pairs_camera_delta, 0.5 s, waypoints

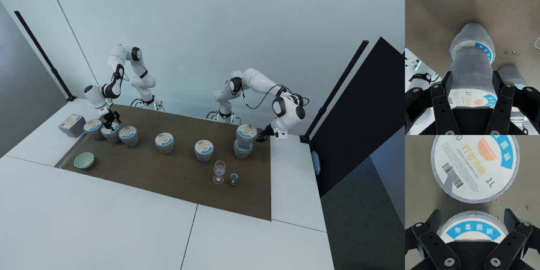R -670 -64 1420, 25 70 67, -26 71 -65, 88. L 379 17 1210, -35 38 86, -58 63 -52, 64. Camera 1171, 0 -68 -74

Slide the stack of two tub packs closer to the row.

R: position x=+0 y=+0 z=+0 | L: position x=+21 y=+124 z=+164 rotation rx=+11.8 ry=-26.2 rz=+8.1
